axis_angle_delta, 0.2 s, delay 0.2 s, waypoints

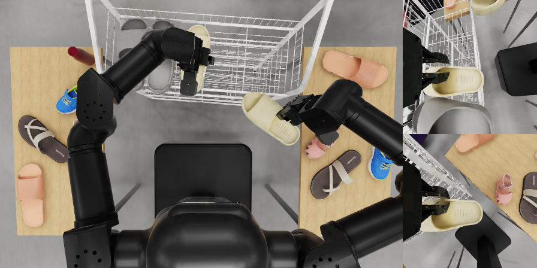R 323 -280 84, 2 6 -100, -70 71 3, 6. L 505 2 51, 8 -19 -98, 17 97 -18, 23. Camera 301 7 1109, -6 1 -100, 1 -100 -1

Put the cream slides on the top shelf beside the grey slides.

right position: 0.7 0.9 0.1; gripper: 0.0
left position: -0.2 0.1 1.0; rotation: 0.66 -0.07 0.75 0.2; gripper: 2.4
